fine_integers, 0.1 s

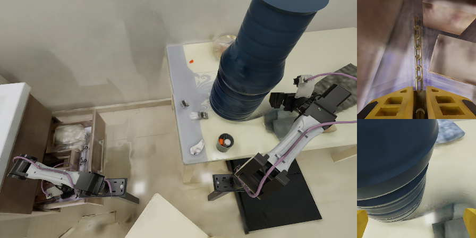R 276 -478 695, 85 -1 -53, -1 -100 0, 94. L 14 645 98, -28 50 -82, 90 44 -4, 12. Camera -139 -33 1286, 48 -2 -88, -4 -100 0
27576,-47824,69454,27461,-144,15231,9440,1399,64506,9765,-13732,-21789,-3855,1158

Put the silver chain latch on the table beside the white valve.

27578,-47812,69460,27461,-140,15235,9440,1913,62276,12967,-14344,-22075,-3117,490
